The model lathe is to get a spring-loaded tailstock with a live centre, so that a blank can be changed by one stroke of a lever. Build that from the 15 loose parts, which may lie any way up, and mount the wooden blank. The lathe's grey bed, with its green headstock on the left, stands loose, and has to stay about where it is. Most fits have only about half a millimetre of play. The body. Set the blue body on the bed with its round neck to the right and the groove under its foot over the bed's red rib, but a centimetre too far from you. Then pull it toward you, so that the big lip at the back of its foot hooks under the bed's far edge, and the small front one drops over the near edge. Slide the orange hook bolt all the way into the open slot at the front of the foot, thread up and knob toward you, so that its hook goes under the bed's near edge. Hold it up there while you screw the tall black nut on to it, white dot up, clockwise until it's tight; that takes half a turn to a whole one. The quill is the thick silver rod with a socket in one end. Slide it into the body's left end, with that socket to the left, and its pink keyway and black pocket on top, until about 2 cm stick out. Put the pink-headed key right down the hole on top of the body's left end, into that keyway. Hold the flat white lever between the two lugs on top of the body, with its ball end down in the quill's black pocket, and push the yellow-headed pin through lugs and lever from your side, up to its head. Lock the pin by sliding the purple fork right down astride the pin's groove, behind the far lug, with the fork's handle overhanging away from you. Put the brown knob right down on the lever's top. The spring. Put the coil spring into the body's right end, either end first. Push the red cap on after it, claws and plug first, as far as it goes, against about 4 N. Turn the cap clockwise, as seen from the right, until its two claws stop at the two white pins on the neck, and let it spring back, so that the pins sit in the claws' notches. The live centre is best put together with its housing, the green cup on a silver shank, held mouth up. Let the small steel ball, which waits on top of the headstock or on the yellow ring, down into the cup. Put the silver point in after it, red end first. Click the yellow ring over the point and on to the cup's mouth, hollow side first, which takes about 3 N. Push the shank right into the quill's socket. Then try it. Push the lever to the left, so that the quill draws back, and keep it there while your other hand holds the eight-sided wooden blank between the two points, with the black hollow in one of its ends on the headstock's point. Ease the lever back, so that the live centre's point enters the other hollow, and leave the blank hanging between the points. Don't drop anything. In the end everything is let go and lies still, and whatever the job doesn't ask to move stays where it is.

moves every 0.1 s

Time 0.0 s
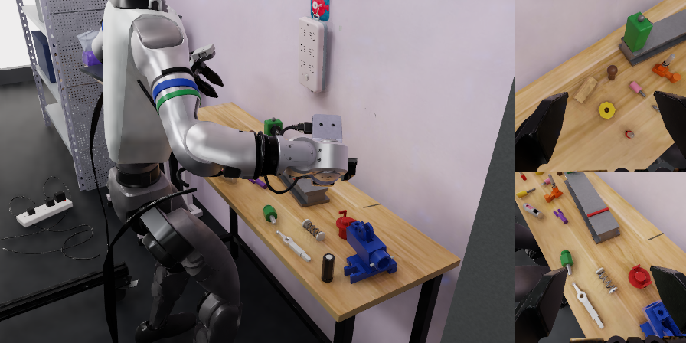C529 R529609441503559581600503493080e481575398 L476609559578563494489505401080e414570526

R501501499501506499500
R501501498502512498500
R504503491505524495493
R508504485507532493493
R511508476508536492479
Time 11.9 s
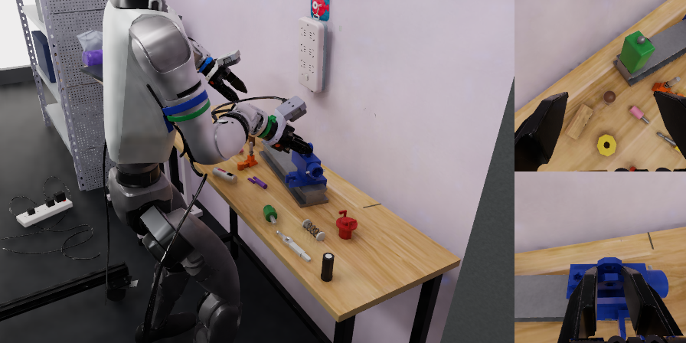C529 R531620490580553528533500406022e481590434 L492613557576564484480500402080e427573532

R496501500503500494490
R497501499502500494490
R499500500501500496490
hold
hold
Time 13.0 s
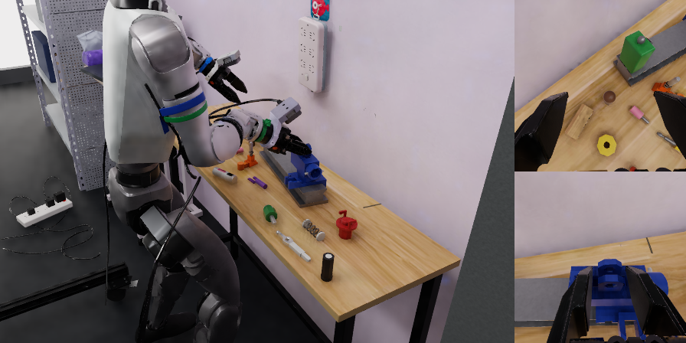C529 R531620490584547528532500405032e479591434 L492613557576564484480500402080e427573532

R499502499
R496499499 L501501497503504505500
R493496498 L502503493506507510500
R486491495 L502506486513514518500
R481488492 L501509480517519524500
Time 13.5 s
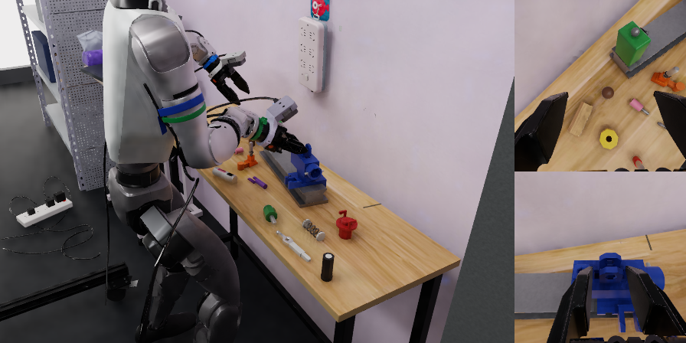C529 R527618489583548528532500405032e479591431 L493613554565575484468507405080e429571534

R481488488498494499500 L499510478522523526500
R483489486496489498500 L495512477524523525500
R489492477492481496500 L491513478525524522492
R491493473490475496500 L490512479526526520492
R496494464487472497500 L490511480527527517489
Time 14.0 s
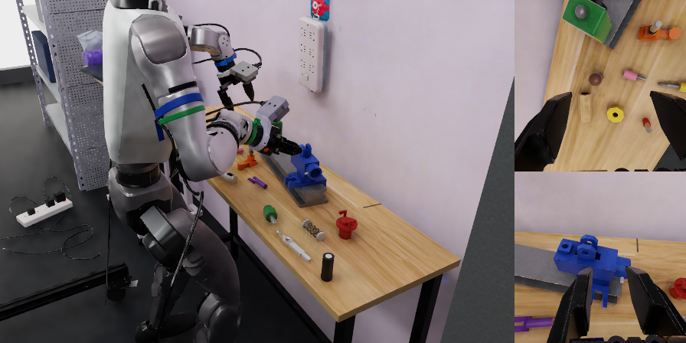C529 R523615479578548542553487416032e480587415 L492617545533594498432522430072e434565539

R496494462487472499500 L489511480528528516493
R499495455486475502500 L487510481528529513489
R503494451485477503500 L487510482528530511492
R508494444483479505500 L487510483527531509489
R511495439482481506500 L488509483527532508492
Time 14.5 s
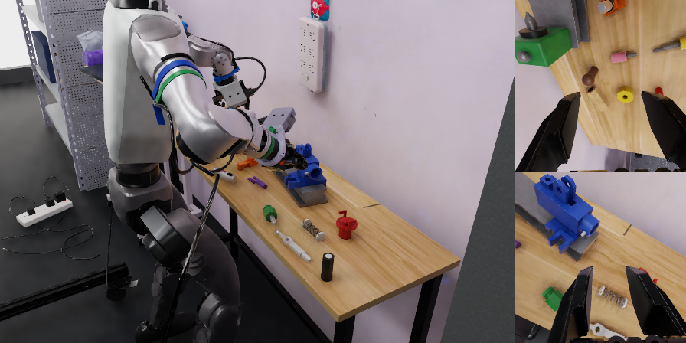C529 R523615455556564553581472449032e485565394 L487620537522594525406528479055e440563540

R515497434481486509500 L489509483525533506489
R519499432480490511500 L490510481524534504493
R522504430479496515500 L491510481522536503490
R523508427478500518500 L492510480521537502493
R523516431478508522500 L493510481519539502489
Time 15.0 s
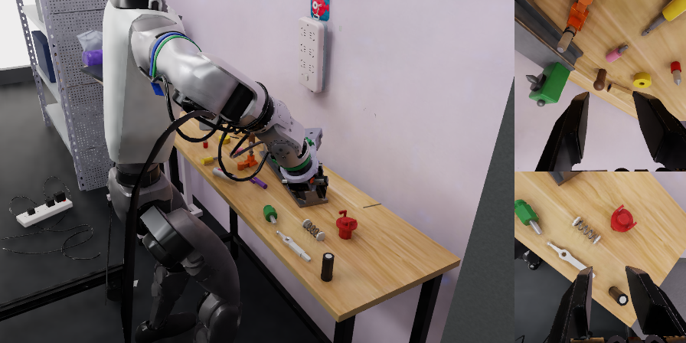C529 R528618428531588537593481468032e486549391 L483623530535584542409521535039e442565539

R520523431477513526500 L494512481518541501492
R513528446481517525500 L493514481516542502493
R508527456483518522500 L494515481515542502500
R504523470489513512500 L494516482512543503500
R505519480493508505500 L494517482510543504500
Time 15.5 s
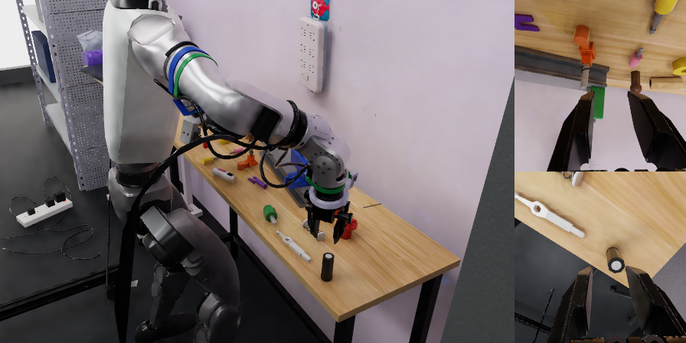C529 R531630415505599516590503456032e494558398 L482628524557576531445507583031e440566539

R505509485496505500500 L495519484507543505500
R506502490498503498500 L498520483505544505500
R508495491498503497500 L498522486503539506500
R507495492499502497500 L498522488502535507500e516495502
R507495491498503498500 L500522493501521506500e518502499
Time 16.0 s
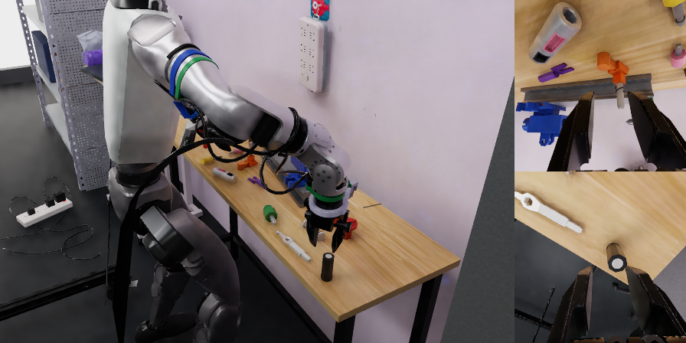C529 R531632414503599514589504454032e494560399 L485634519564577501498500600031e443562540

R507495492499503498500 L501522495500510505500
R506496493499502498500 L496518497500502505500
R505497497 L498509500
R503498499 L496505500
L496504499
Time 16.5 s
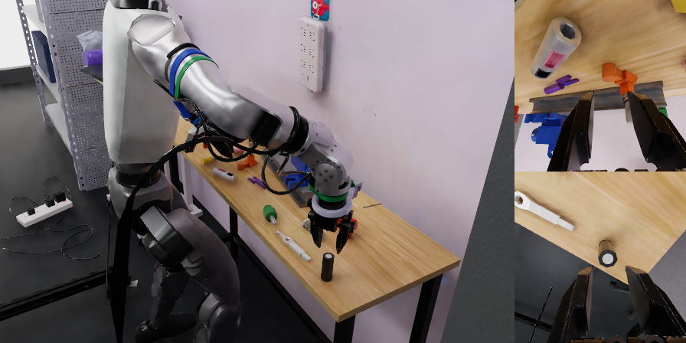C529 R532631412505599513588501453032e494560399 L486638518562579498503500600031e446564540

L496504499
L496504498
L497503499
L498502499
hold
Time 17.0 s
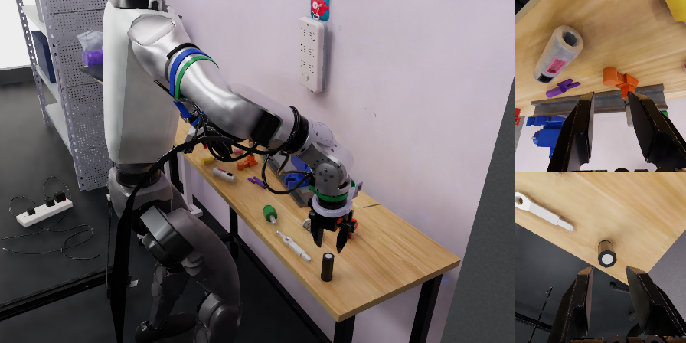C529 R533631412506599513588501453032e494560399 L485639518561580498504500600031e447564539

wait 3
R500507500499488500500 L507504501499500499500
R500514500497475501500 L513509502
R499519501497478501500 L516512502
R497521502498488501500 L515513503
R497518500499497501500 L512511503
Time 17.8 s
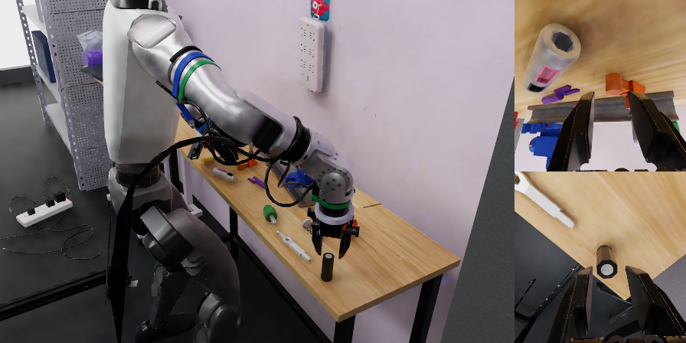C529 R533636413503599513596501472032e496563401 L489644517561579496505501600031e449568537

R498515500 L510509503
R497511499 L506506503e510503496
R498508500 L504504502e509501497
R498505501500499501493 L501501502500499500492
R497504501500499501493 L500500502500499500492
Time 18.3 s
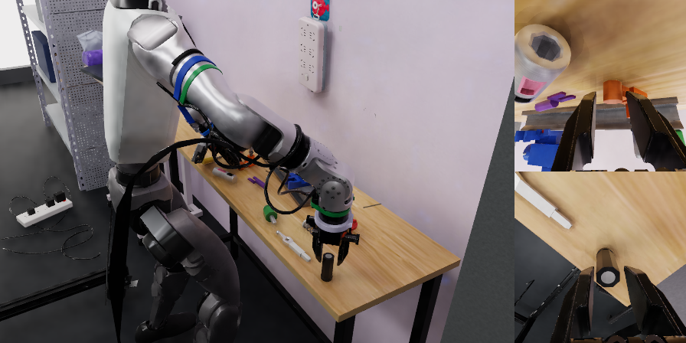C529 R533639412503599512596501472027e496565403 L491646518560580497504501600026e452569536

R498503501 L502499501500500499495
R497503502 L502499501
R497503501 L502499501
R498502501
R498501500500500501475 L500500500500500500477
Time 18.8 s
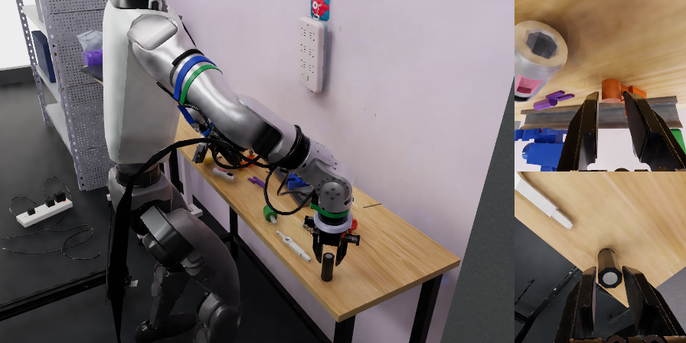C529 R533640413502599512596501473022e496566403 L491646518561579497504501600020e452569536

R499501501500500500475 L500500500500500500477
R499500500500500500481 L500500500500500500484
R499500500500500500481 L500500500500500500484
R499500500500500500481 L500500500500500500484
hold
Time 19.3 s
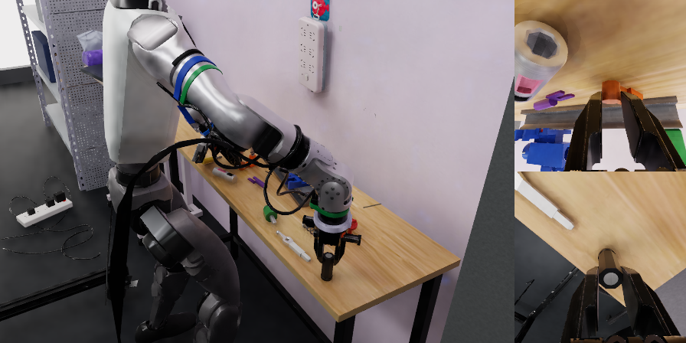C529 R533640413502599512596501473020e496566403 L491646518561579497504501600017e452569536

hold
hold
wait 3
R500497500 L500496500
R500493500 L500492500
R500482501500499500490 L501479497499501500490
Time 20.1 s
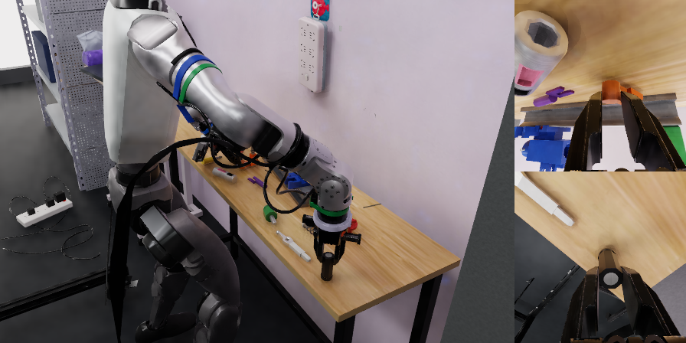C529 R532639412502599511596501473020e496565402 L492645518561579497504501600017e452568536

R500473503501498500490 L501469496499503501490
R500467511501485500490 L504473470498509502490
R500466521502474500490 L506483443498514503490
R498469534501464500490 L507497425498516503490
R495473542500461500490 L507504426500514502490
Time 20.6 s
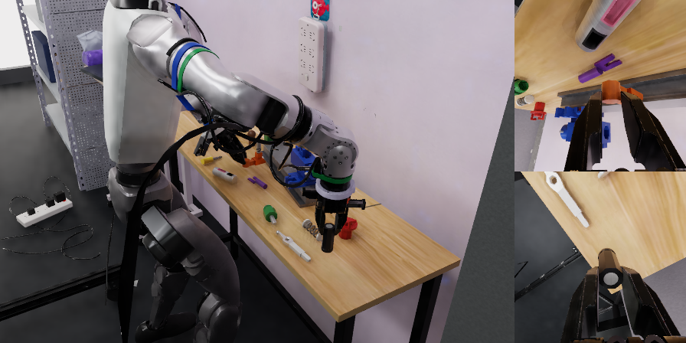C529 R532625419499599512600501502020e496556399 L494637500558581487518503598017e459565535

R494477553501460500490 L510509429501513501490
R494480556500461499490 L516510433502513500490
R493484560500461499490 L523508451503513500490
R493487560500461500490 L529505464504514499490
R494489554500461500490 L526502485503509499490
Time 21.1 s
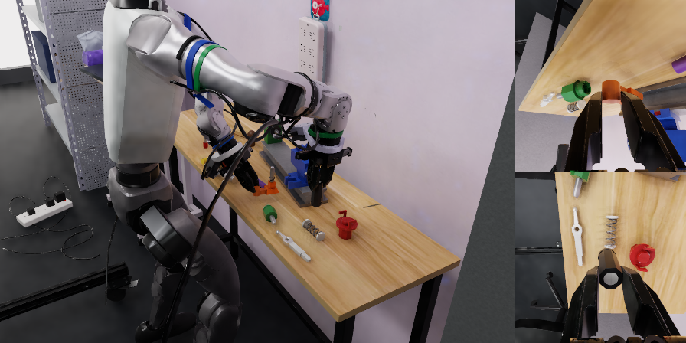C529 R529618441492599511585501552020e502555406 L501640476554581477538501593017e470573521

R496491548500461499490 L520501495501505500490
R499494534499465498490 L511499501
R500496524500469498490 L507497498
R501497513500477499490 L504497496
R501496509500483499490 L504497496
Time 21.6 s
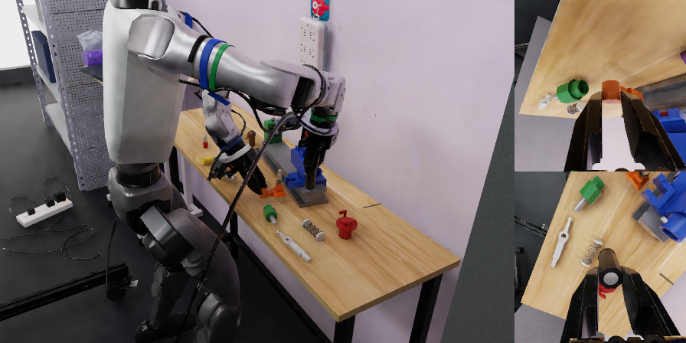C529 R528616454488599506550501587020e507556416 L505641475553582476542500591017e473572519

R501496507501491499490 L504497497
R502496506501495499490 L503497498
R502496506 L501498498
R502496505 L500499498
R502496506
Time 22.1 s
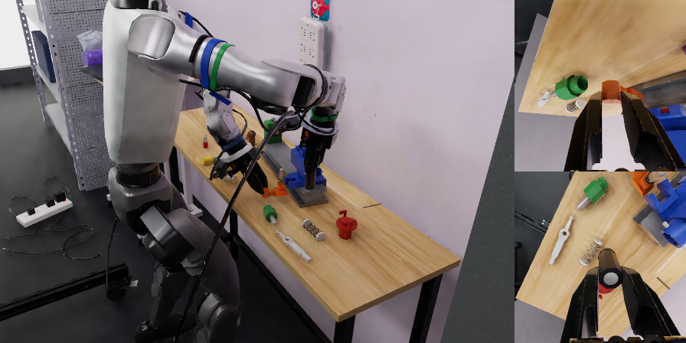C529 R528617454487599505546501589020e508556417 L506640475553581476542500591017e473572519

R502496506
R502496505
R501498503
R501498502
R501499502
hold
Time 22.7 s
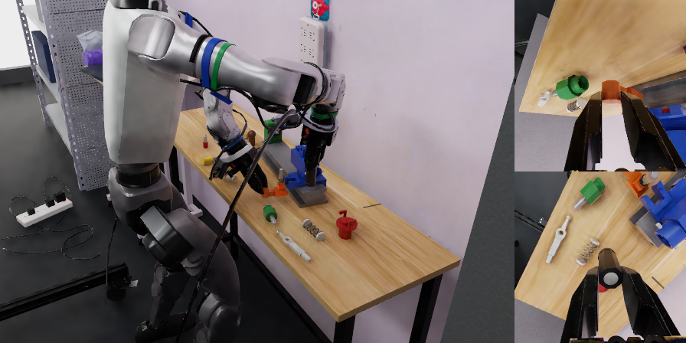C529 R528616456488599506544500590020e508556418 L506640475553581475542500591017e473572519

hold
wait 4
L503499500500498498490
L505499500500496497490
L507499501500497497490
L508500504
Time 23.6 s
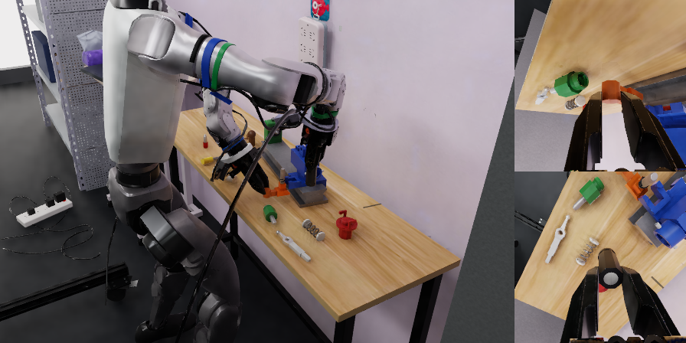C529 R528616456488599506544500590020e508556418 L507640474555580476540500592017e473573518

L507500503
L508500504
L509500505
L507500504
L508500503
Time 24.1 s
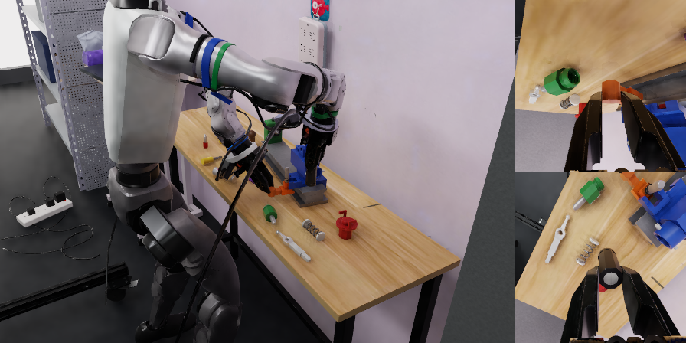C529 R528616456488599506544500590020e508556418 L510640475556580476540499592017e474572518

L509500503
L507500504
L507500504
L508500503
L508500503
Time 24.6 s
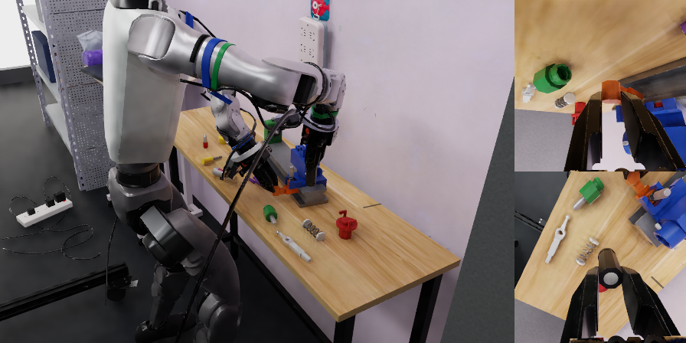C529 R528616456488599506544500590020e508556418 L512640476556580477540499592017e474572518

L505499503
L503498502
L502498501
L501498500
L502498500
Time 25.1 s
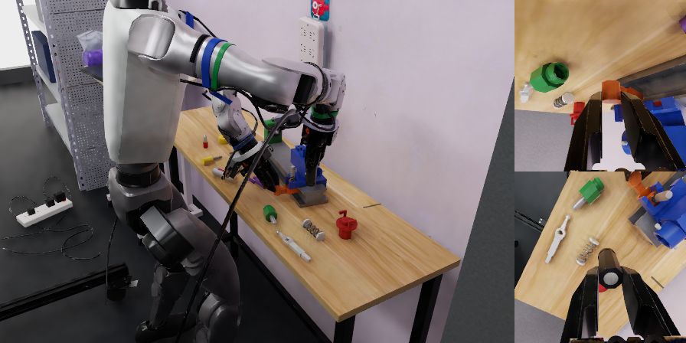C529 R528616456488599506544500590020e508556418 L513640476556580477540499592017e475571518

L502498500
L502499500
L502499500
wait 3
R495499510
R491498520500498501490
R482492539500497501490
R477488549499498502490
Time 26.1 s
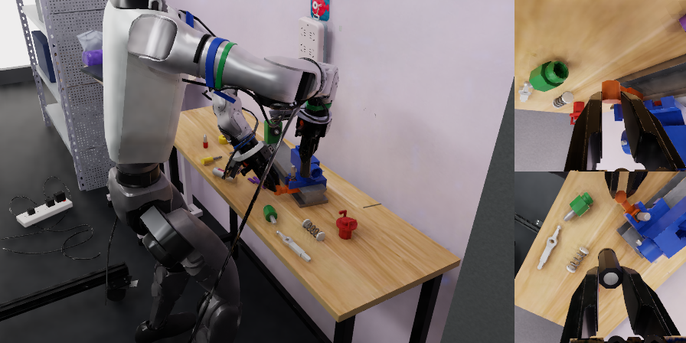C529 R526614463488599506542500591020e509556422 L513640477556580477539499592017e475571518

R480493549499500501490
R488500541499503499490
R497508522499504499490
R502512508499504498490
R503509500
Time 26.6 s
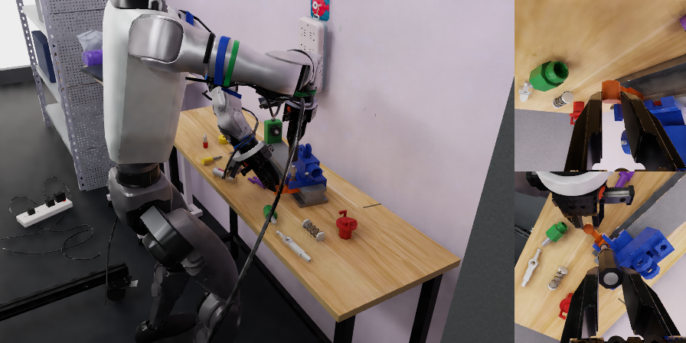C529 R521613479488599506543500591020e510558434 L513640477556580477539499592017e475571518

R501506499
R500504498
R499503498
R499503498
R499503498
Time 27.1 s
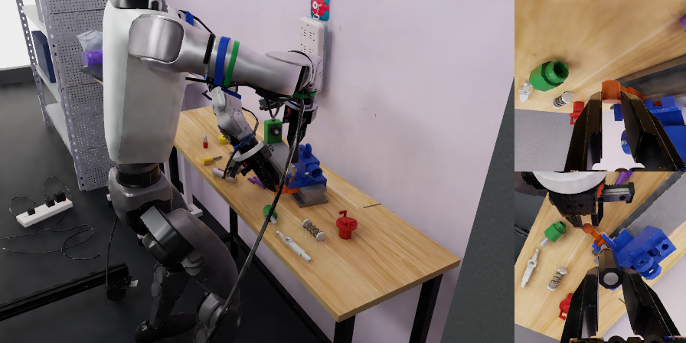C529 R521614479489599506543500590020e510558435 L513640477556580477539499592017e475571518

R499502499
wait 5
R501503500
R501505500500499499490
R501507500
R501508499
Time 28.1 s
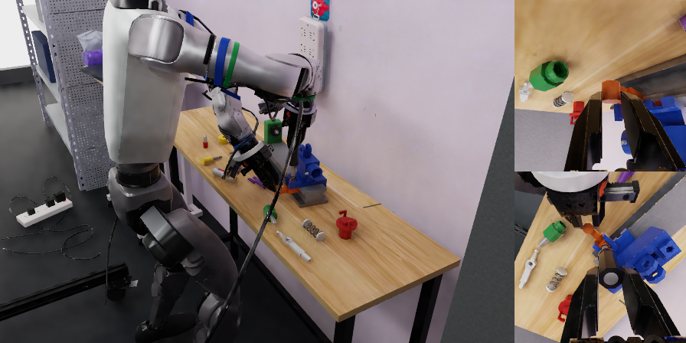C529 R521617479490599505543500590020e509559435 L513640476556580477539499592017e475571518

R501506499
R501506499
R501506500
R501506500
R501506500
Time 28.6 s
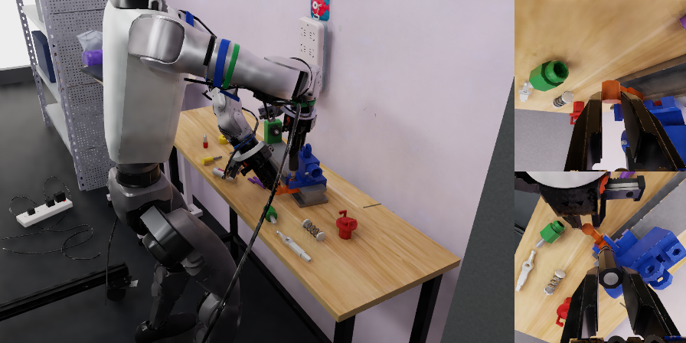C529 R521619479490599505543500590020e509560436 L513640476556580477539499592017e475571518

R500507500
R500506500
R501506500
R501507500
R500506500
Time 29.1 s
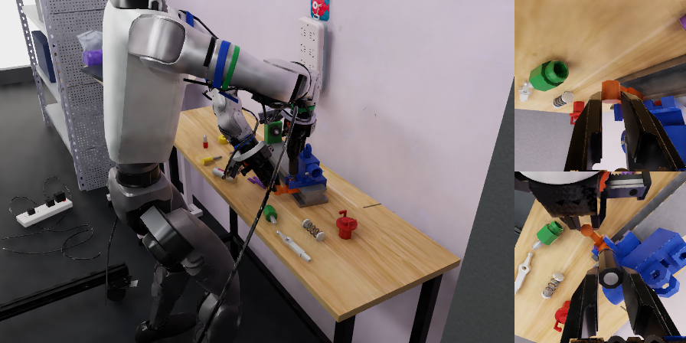C529 R521622479490599505543500590020e508561436 L513640476556580477539499592017e475571518

R500503500
hold
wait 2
R500502500
R500503500
R500504500
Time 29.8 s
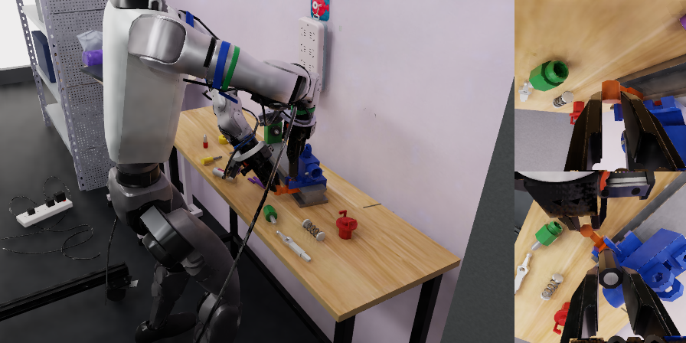C529 R521623479490599505543500590020e508562437 L513640476556580477539499592017e475571518

R500505500
R500505500
R500500500
R500500500
hold
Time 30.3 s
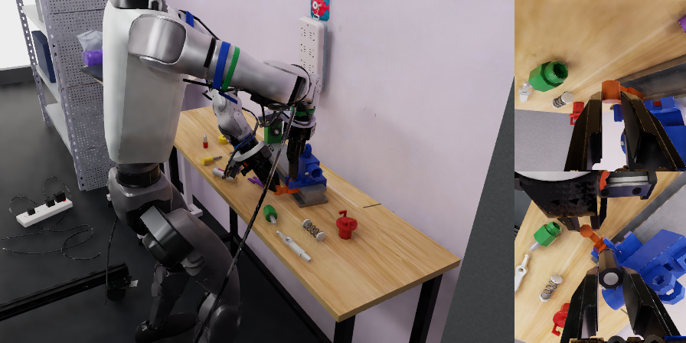C529 R521624479490599505542499591020e508562437 L513640477556580477539499592017e475571518

hold
hold
R500500500500513500490
R500500500500526500490
R500501501501541500490
R500501501502549501490
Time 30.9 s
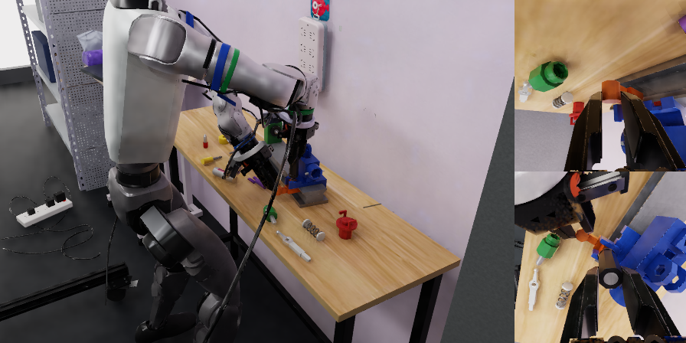C529 R521624479493599508568499573020e507564436 L513640477556580477539499592017e475571518

R500501501502554501490
R500500501501555500490
R501500500501556500490
R502500500501556500490e486521515
R502499500501543500490
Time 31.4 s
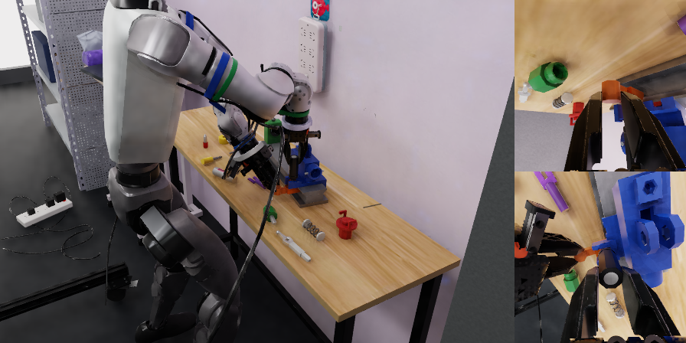C529 R521624480500599511600500501020e504570440 L513640477555580477539499592017e475571518

R502499500501530499490
R501499501501513499490
R502499500501506499490
hold
hold
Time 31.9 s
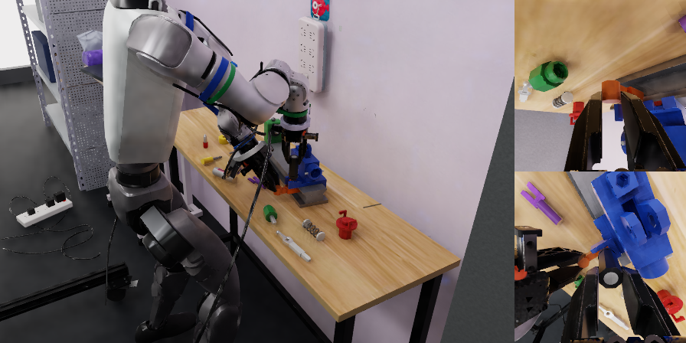C529 R521624480502599511598500482020e502573442 L513640477556580477539499592017e475571518

hold
hold
hold
R500500501500499499514
R500500501500499500513
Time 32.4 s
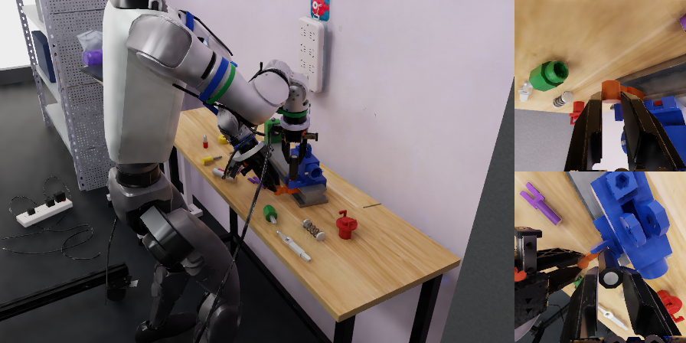C529 R522624480503599512598499482026e502573442 L513640476556580477539499592017e475571518

R500500501500499500510
hold
hold
hold
R499499499499495501500
R499499498499489501500
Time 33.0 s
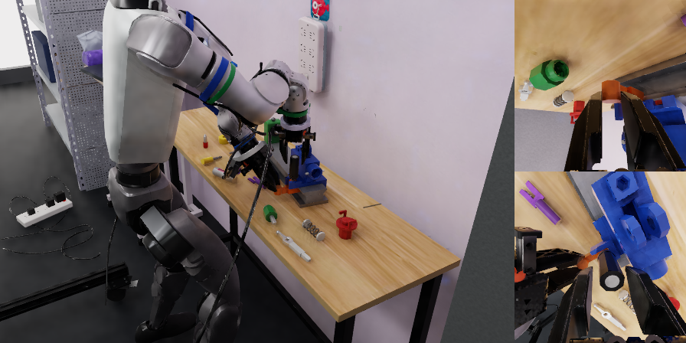C529 R522624480503599511599499486031e502572442 L513639476556580476539500592017e475571518

R500498499499476501500
R499498500499467501500
R498497501498461501500
R496498501498460500500
R496499501498460500506
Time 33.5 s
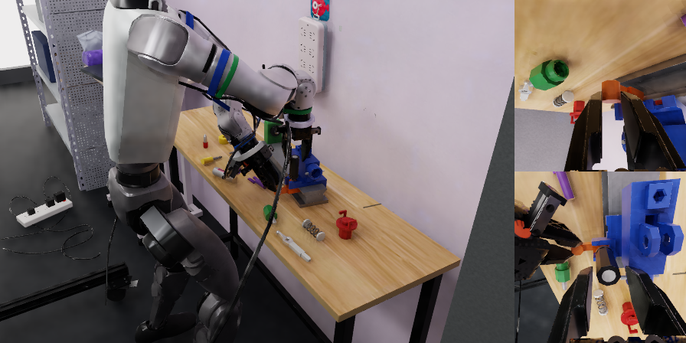C529 R522623479497600509594499534032e506567438 L513639476556580476539500592017e475571518

R497500500498460500506
R500499501498460499500
R501499499498461499500
R501499499499461499500
R502499498499461499500
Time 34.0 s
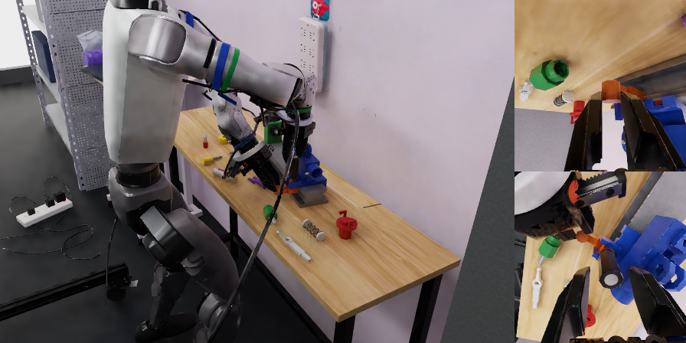C529 R521623479494600504559500581037e508563437 L513639476556580476539500592017e475571518

R502499499499461499500
R502499499499461498500
R502499499499461498500
R501499500499460499500
R501499499499461499500
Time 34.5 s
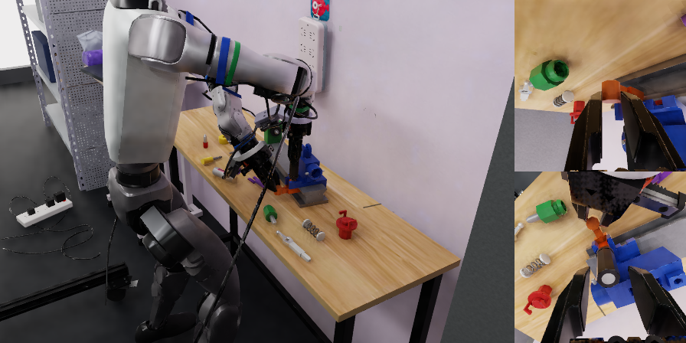C529 R521623479495600500504500600037e509559440 L513639476556580476539500592017e475571518

R501499498499461499500
R502499497500462499500
R502499498500461499500
R502500496499462499500
R502500496499462499500
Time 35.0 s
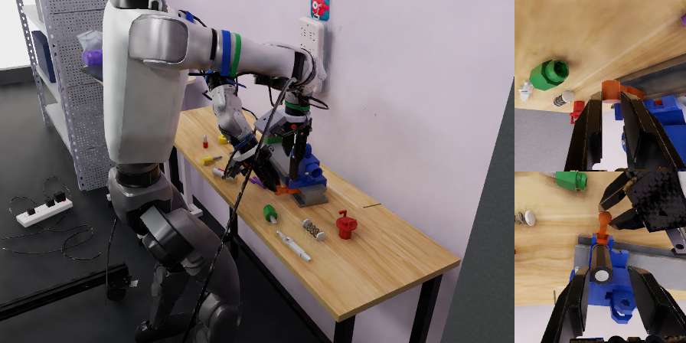C529 R521622480498600500447499585037e508556447 L513639476556580476539500592017e475571518

R503501494499464498500
R504501494498465498500
R504502494498465498500
R504502495499464498500
R505502494499467498500
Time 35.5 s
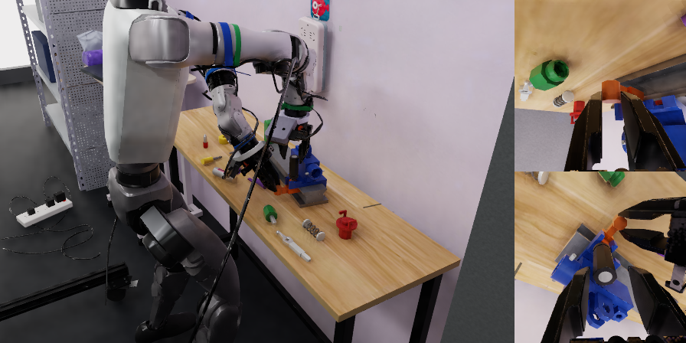C529 R521623480499600500411499545037e507552451 L513639476556580476539500592017e475571518

R505502497500470498500
R506501497500478497500
R505500498500484498500
R505499498500493498488
R505499499500497499488
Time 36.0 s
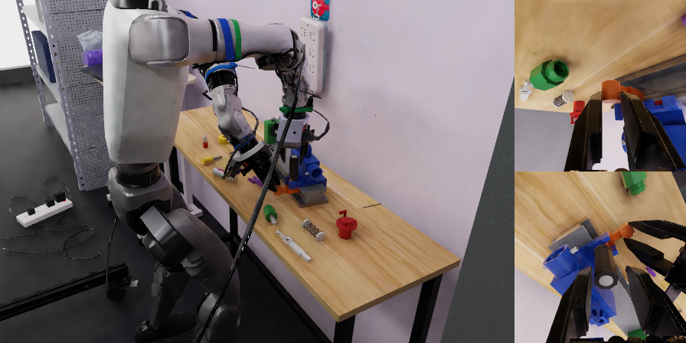C529 R521624479500600500402500518029e507550451 L513639476556580476539500592017e475571518

R504498500500500499493
R504498500
R503498500
R503498500
R503499500500501499474
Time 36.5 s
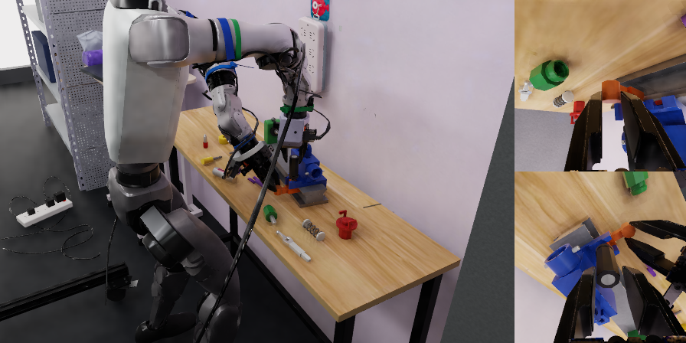C529 R521624479500600500402500518026e507550451 L513640476556580476539500592017e475571518

R503499499500501499474
R501500500500501500480
R501500500500501500481
R501500500500500500481
hold
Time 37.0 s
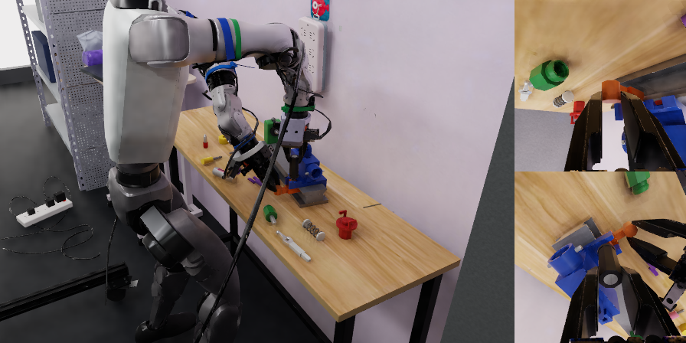C529 R522624479501600500402500519020e507550451 L513640476556580476539500592017e475571518

hold
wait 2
R500500500500513500490
R500501499500526500490
R499501499501541501490
R499501499501548501490
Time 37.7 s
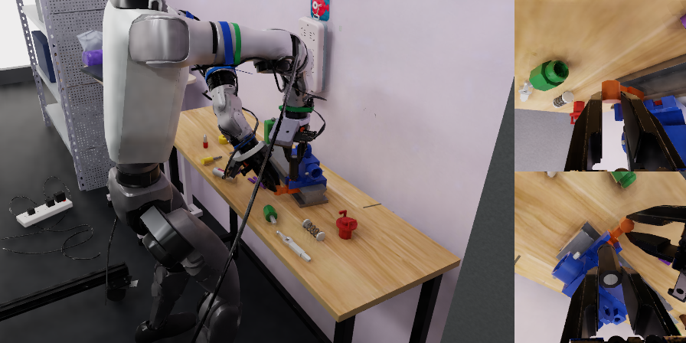C529 R522624479501600500412501548020e507553450 L513640476556580477539499592017e475571518

R499500499501553501490
R499500499501556501490
R499500499501557501490
R499500500501557501490
R499500500501557501490
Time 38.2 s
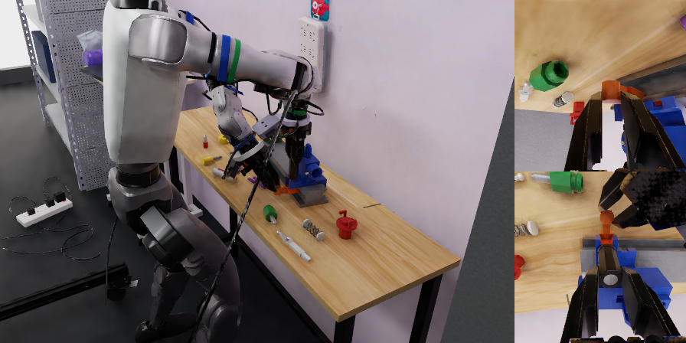C529 R521624479501600500473501596020e508560442 L513640476556580477539499592017e475571518

R499500500501557501490
R500500500502558501490e495519487
R500500499502558501490e494519492
R500499500502558501490
R500499500501557500490
